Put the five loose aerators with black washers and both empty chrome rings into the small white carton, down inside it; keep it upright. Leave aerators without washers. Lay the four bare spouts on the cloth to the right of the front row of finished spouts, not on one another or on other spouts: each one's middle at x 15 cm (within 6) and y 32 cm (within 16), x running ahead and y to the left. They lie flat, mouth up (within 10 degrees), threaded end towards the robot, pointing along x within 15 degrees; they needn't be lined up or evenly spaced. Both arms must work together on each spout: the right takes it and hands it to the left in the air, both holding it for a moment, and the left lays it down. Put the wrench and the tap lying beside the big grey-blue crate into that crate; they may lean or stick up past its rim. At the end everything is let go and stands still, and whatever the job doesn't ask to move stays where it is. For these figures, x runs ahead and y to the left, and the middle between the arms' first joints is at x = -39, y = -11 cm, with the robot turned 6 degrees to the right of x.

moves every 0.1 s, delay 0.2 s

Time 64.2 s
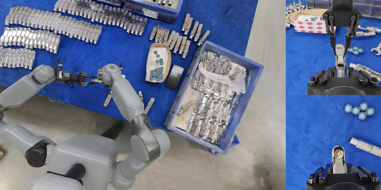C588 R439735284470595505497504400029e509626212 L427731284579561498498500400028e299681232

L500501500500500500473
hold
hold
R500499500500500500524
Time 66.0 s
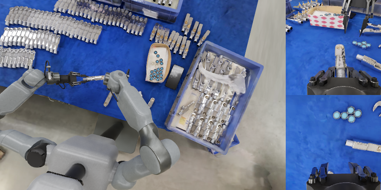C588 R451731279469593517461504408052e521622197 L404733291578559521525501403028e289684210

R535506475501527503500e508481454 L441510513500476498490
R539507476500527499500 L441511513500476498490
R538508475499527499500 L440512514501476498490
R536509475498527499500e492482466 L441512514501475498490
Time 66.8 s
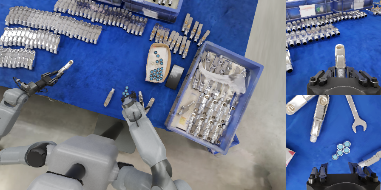C588 R479736262487593534408501462052e524613171 L355740304549553570582500443028e285688174

R536509477493526498500e475483492 L444521514502476499490e502498489
R537510477492527499500e475485497 L450528511501479499490e500497498
R538510477491526499500 L457533508501482500490
R538509479491526500500 L475531504500489500490
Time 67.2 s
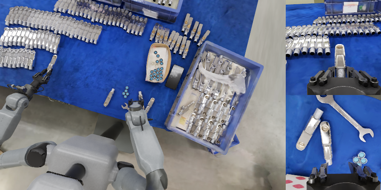C588 R493740252500597526400500501052e517607166 L332748311523549584597500474028e286689168

R538508480491526501500 L490524502499496500490
R534509481491523502500 L497514501
R531509483492520502500e511506505 L498508500
R521509488494514502500e518510502 L500504500500500500519
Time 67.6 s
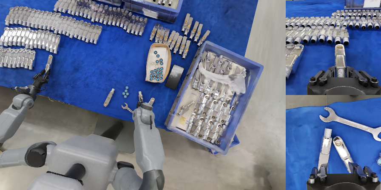C588 R507744244504599513407499538052e513605168 L325758312514549586599500484028e285688170

R510508493496508503500 L500503500500500500519
R505505496498503501500 L500502500500500501516
R502503498e505503500 L500503499
R500502498e505502499 L501502499
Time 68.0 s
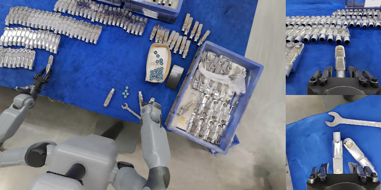C588 R513746241504600506413500550052e516607169 L325758312513549586599500485046e285688171

R499502498 L501502499
R500502498 L501502499
R500501498 L501502499
R500501498
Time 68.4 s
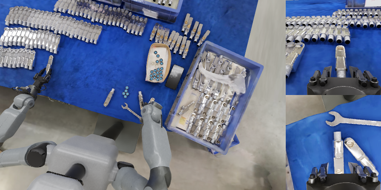C588 R513746241504600506414500550052e517607168 L325758312513549586599500484046e285688171

hold
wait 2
R499511502
R498522505500498500500
R498531504e524520519
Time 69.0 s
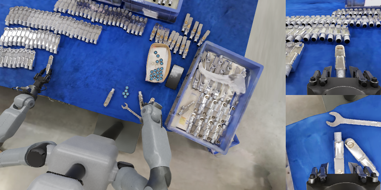C588 R514748241505600506414501550052e519609170 L325759312513549586599500484046e285688171

R499534502e528524519
R497526501
R498516500
R499507502500500501460
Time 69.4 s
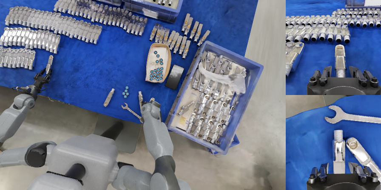C588 R513760242504600506413501549052e525614176 L325759312513549586599500484046e285688171

R500503502500500501460
R500500503501500500460
R500500502501500500473e504503498
R500500502500500500473e504503498
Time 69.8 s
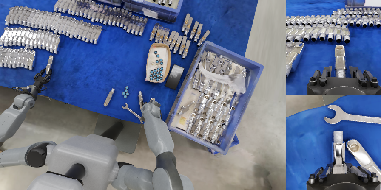C588 R513762242504600506412500548028e527616178 L325759312513549586599500484046e285688171

R500500501500500500473
hold
hold
hold
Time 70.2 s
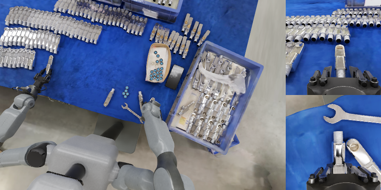C588 R513762242504600506412500548028e526616178 L325759312513549586599500484046e285688170

R498492502501501500490 L501492497501499499500
R495484503501502500490 L502483494
R481474512504509498490 L518470491505498498507
R467469521507515496490 L534460490509497497507
R457472526507517495490e469484513 L554465489511498496508
R453478527505519495490e470490522 L561472491513497496505
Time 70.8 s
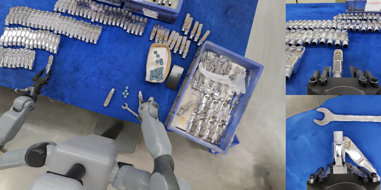C588 R506753246506599510421498561028e521612178 L331749308511544589599500488051e286689168

R447483527502519497490 L568481489511500496500
R447484529501518498490 L569484488509503496500
R447485530499518501490e484509536 L567486488507506496500
R447485529498518504490e496517537 L566488487505508497500
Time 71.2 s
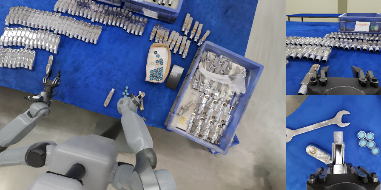C588 R484745258515598511447498585028e508610190 L359739304511526596599496489056e285689179

R443485530496517509490 L564488486503511498500
R444484529495517511490 L565488484501515499500
R452485528495516512490e507524530 L561487482498520500500
R458486524495513513490e516527526 L560486480496524501500
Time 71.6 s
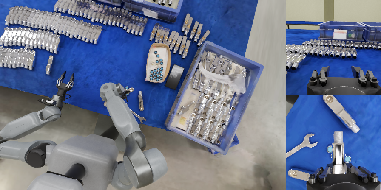C588 R465739268506600503470499595028e505615201 L382735299526522594597495475056e285687192

R469491516497509512490 L550483482496524503500
R481493510499505508490 L546484482495525505500
R491496504499502504490 L538483485495524506500
R496497502 L534484487495524507500
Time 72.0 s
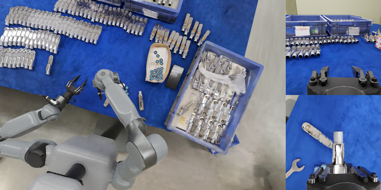C588 R452736275492600499483500599028e506621209 L406732289557533575580495441056e285687196

R498498500 L530485487495524508500
R498498499 L528485488496524508500
R498498499e506504501 L526486489498524509500
R498498499e506505501 L525488489498524510500
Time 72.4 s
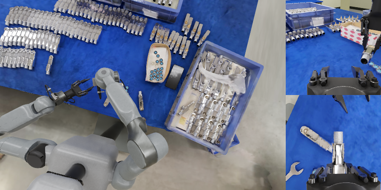C588 R452736275492600499484500599028e507622209 L421727280576547545553496415056e288684206

R499498500 L522489491499521510500
L519490494500518509500
L513493496500512506500
L508495500500507503500
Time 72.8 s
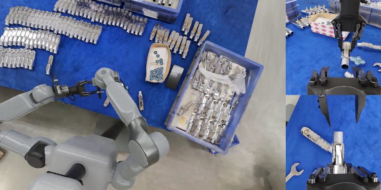C588 R451735275491600498484500599028e508623210 L431725273578560517522499403056e293676221

L503497501500503501500e505487506
L501497503e502490501
L500498502
L500498501
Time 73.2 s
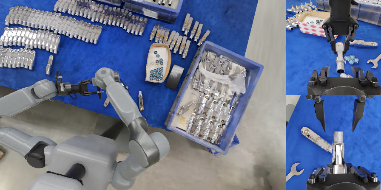C588 R451735275491600498483500599028e508623209 L433724273577563513516500401056e297672227

L500498501
L500498501
L500498501
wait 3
L508505500
L515511501
L519518500
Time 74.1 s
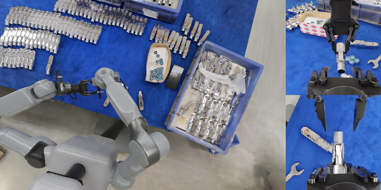C588 R451735275491600498483500599028e508623209 L435724274578562513517500401056e298670230

L520519501
L515515500e514486516
L509510500e511485510
L503505502501500501460
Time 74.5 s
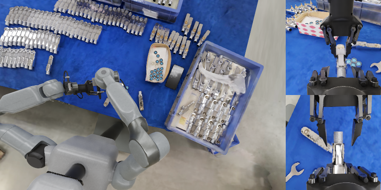C588 R451735275491600498483500599028e508623209 L442730274578562513516499401056e302668235

L501503501500500501460
L501502500500500500460
L501501500500500500473
L500501500500500500473
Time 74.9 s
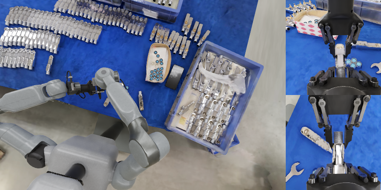C588 R452735275491600498484500599028e508623209 L443731274577562513516500401028e304665237

L500501500500500500473
R499500500500500500525
R499500500500500500525
R500500500500500500521
R501501500500500500506
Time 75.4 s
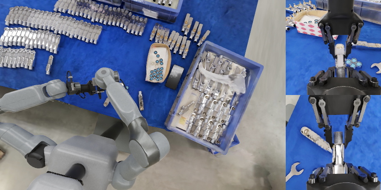C588 R451735275491600498484500599049e508623209 L443731274577562513516499401028e304665237

hold
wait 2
R501493500500502501500 L492500501501498500490
R502484500500504502500 L483501502501496499490
R507480500500511507500 L463503507501490498490
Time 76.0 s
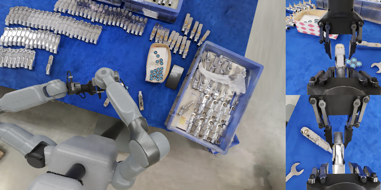C588 R452734275490599498485501599051e511623208 L440731275577562515518501402028e300668231

R510479500500518512500 L449505512501484497490
R515487499500522515500 L443506515501480496490
R516494498501523515500 L442507515502478495490
R517500495503524515500e537505463 L442507517502477496490
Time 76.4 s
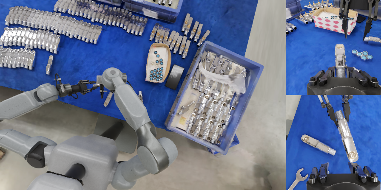C588 R454728275476597502507500600051e519624201 L422733281575558532538502408028e292678215

R517501494504523515500e533503458 L443508516501478496490
R521504491504523512500 L442508518502478496490
R520505491505524512500 L441510518502477497490
R520507487506524511500 L442510518502477498490
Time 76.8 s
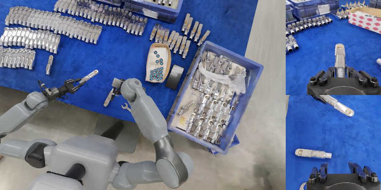C588 R461729274459589521545499589051e536629184 L393737291560552561571502429029e286695187

R521508486506525510500e526515450 L442511518501478499490e503503465
R522510482506525508500e518510450 L442512519501478499490e502495474
R527512480506525505500 L441515519501478499490
R529514474503525503500 L441519518500479499490
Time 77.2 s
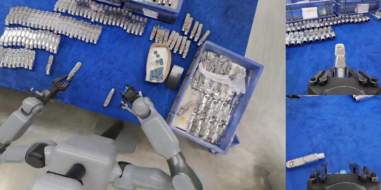C588 R470733270461582542572499570051e547636168 L371741298540550577588502453029e287700173

R531515469501526501500e508513457 L442522517500479499490
R534516463496524497500e497496465 L449525516500481499490e498494502
R538519458491522494500 L457529514499484498490e497491508
R536516463490517494500 L473529507498491500490
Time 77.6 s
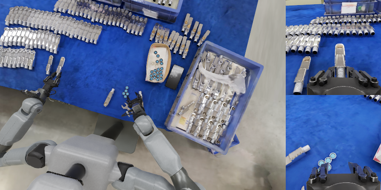C588 R486741256483583553594498533051e550639151 L345750307513548587599500485029e287700170

R531515466488512495500e477466493 L486525503499495500490
R522509479491508496500e473460502 L496514501
R519506488494505495500 L499509500
R509503495497502497500 L501503501500501500519
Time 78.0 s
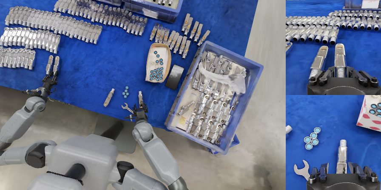C588 R496747245495590543598497519051e546633147 L339758308507549587600500492029e287698172

R504500499e487483504 L502502500500501500519
Re488486503 L501500500500500500516
R504499500
L502501499
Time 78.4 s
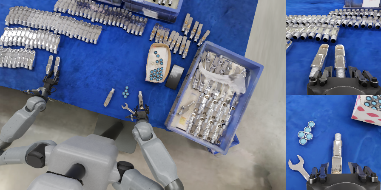C588 R498748243497592540598495517051e541626149 L339759309507548587600500492046e286698172

L502501499
L502501499
hold
hold
hold
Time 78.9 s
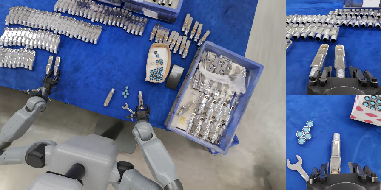C588 R498747244498591540598495517051e540625151 L340759309507549587600500492046e286698172

hold
R497511505500504501500
R495521510499508501500
R496531508497505500500
R497533508
R499526505
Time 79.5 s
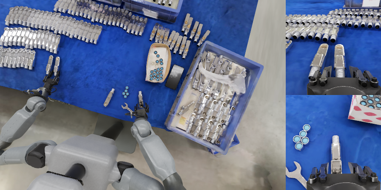C588 R497753248500591541599496509051e540625159 L340759309507549587600500492046e286698172

R499518502
R500509501500500500460
R500505500500500499460
R500503499500500500460
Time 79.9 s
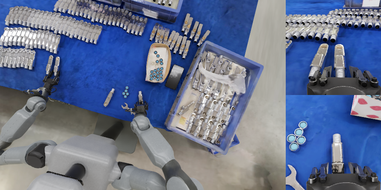C588 R497760250500592540599496509041e540627169 L340759309507549587600500492046e286698172

R499502498499500500472
R499502497499500500472
R499502497499499500472
R499502498
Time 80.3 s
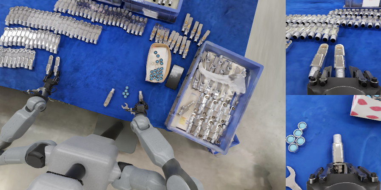C588 R497760251500591541600496509029e540627170 L340759309507549587600500492046e286698172

R499502498
R499502498
R499502498
R498493498 L501492497500501500500
R497485499499498500490 L503483494500502500500
R486469510502488500490 L518467488500511501508
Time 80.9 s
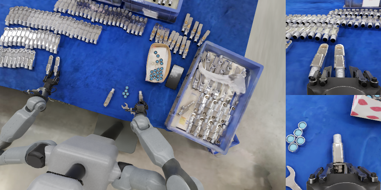C588 R497760250500592539599496509029e540626168 L340758308508549587600500491046e287698171

R476457520503479500490 L534458483499520501508
R472459528504475501490 L542458484500525501508
R470467530505474501490 L547464485500528502500
R467476528504474501490e484486516 L548472487500528502500e493478519
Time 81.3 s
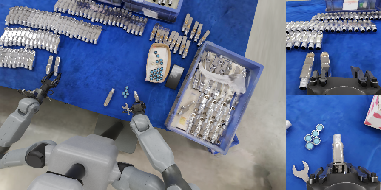C588 R487748253488592537593497536029e538623165 L354744301530551580594500465054e287697168

R465481526503473501490e477481525 L549475489500528502500e492475530
R467485527502472499490 L549481489499529502500
R464487528502473500490 L550482490499529502500
R461488529502473501490e477493540 L551484491499528502500
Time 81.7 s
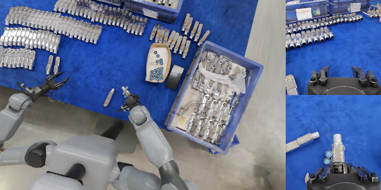C588 R471740264470590531568497574029e531620175 L380733294564553555565501424056e285690181

R459489528502472501490e473495543 L553484491500528501500
R458491530502472500490 L554484492500529501500
R454492531502472501490 L555485492500529501500
R457494530502475501490 L551488494500525501500
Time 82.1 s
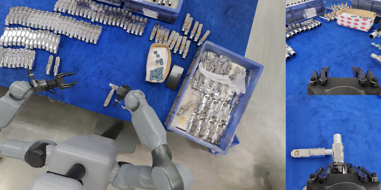C588 R454736274457589517532497595029e523620191 L403727288580555522526500403056e288685205

R460495527501478501490 L546492495500522501500
R471497520501485500490e486515532 L532496498500514500500
R480498515501491500490e495514521 L519500501500507500500
R490498507500496501490 L507502501
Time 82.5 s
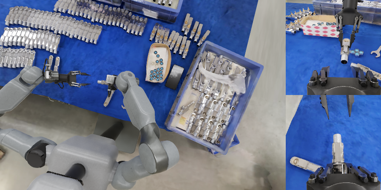C588 R441734282454588506506496600029e516624205 L420724285583556499499501400056e294680224

R496498504 L502501501
R499497502
R499497502
R499497502
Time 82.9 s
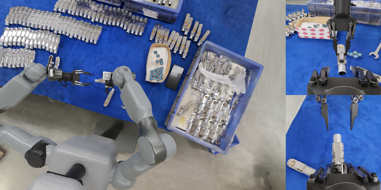C588 R439734283453588505504497600029e515626208 L422724285583556498497500400056e296679228

R499498501
R499498501
hold
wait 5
L507506498
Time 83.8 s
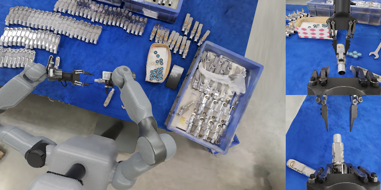C588 R439734284453588505503496600029e515626208 L422724286583556498498501400056e297679229

L514512496
L520516494
L522516496
L516512497
L510508498
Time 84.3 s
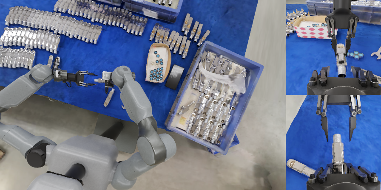C588 R439734284453588505503496600029e515626208 L429729285583556498498501400056e299679231

L505504499500500500460
L503502499500500500460
L501500500500500500460
L501500499500500500473
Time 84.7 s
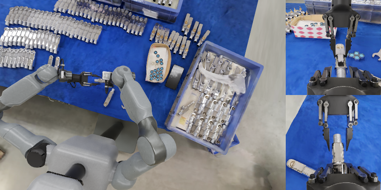C588 R439734284453588505504496600029e515626208 L431731284583556498497501400028e300679234

L501500499500500500473
L500500499500500500473
R500500499500500500524
R500500499500500500524
R500500500500500500521
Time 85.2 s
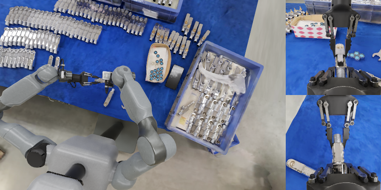C588 R439734284453588505503496600038e515626208 L432732284583556498497500400029e300679234

R501502499500500500507
R501502499
hold
hold
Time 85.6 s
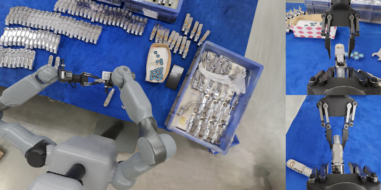C588 R438734284453588505503496600051e514625208 L432732284583556498497500400029e300680233

R501494499500498498500 L491500503500497500490
R500487497500496497500 L482501504500494500490
R499485494502488491500 L465503509500485499490
R499488489503482486500 L452506512501478498490
R496494486504478484500e481493505 L447509512501474498490
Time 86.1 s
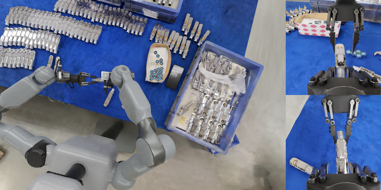C588 R440731281458591501495496600051e512624208 L424732287583556508509501400029e295681224

R497500485505477484500e486498506 L449510509500473498490
R494505483505477487500 L451510508500473498490
R495509478505476488500 L452511510500473499490
R497511476505475489500e496499501 L455512509500474499490
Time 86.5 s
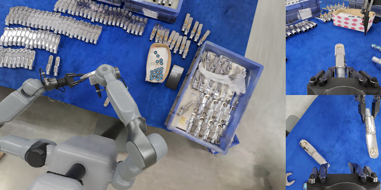C588 R440730276480598498462494592051e505621209 L400735294574553543549502413029e286685201

R498513475505474490500e504504503 L455512510501474499490
R495518470503473494500 L456513510501473498490
R496521468502473495500 L457514510500473498490
R498522470501476497500e513512506 L458518509500473499490
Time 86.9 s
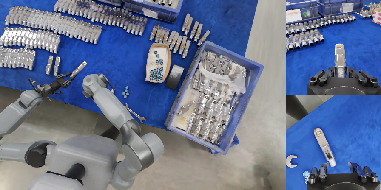C588 R439737265495600501426496567051e504621210 L377741301547551572583501445029e284687185

R499522472499479498500e518518510 L458519511501473499490
R498520478497486500500 L462527509500476499490
R498516486498492501500 L466533509500478499490
R498508495499496501500 L479531505500486499490
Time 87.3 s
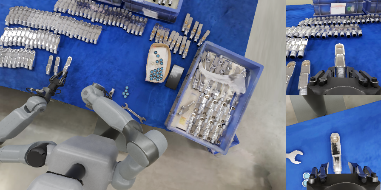C588 R439745256497600500411498546051e508625212 L358749307516549586598500482029e284686184

R500503497e509512506 L491526501499494500490
Re511513506 L496516501
L499509501
L500504501501500500519
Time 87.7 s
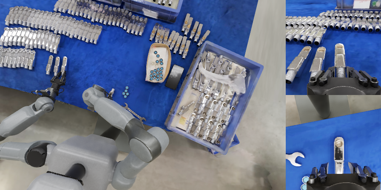C588 R439746255497600499410498543051e509627213 L354758308508549587600499491029e284686190

L501502500501500500519
Re505507503 L501502499500500501516
Re505507503 L501503499
L502502499
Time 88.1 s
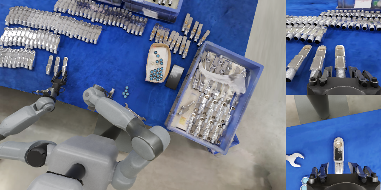C588 R439746255497600499410498543051e511629214 L354758308507548587600500492046e285685191

L501503499
L501502499
hold
hold
